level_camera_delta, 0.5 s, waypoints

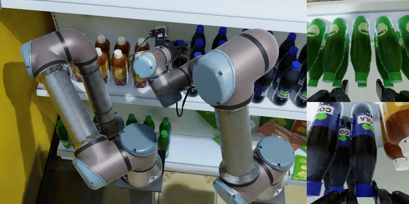R 106 1081 1025, 44 47 76, -86 0 50, 32. L -208 1540 893, 16 55 82, -98 1 19, 54. Camera 1792, 0 82 57, 100 0 0

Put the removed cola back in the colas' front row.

R495488484500494500468 L500500500500500500501
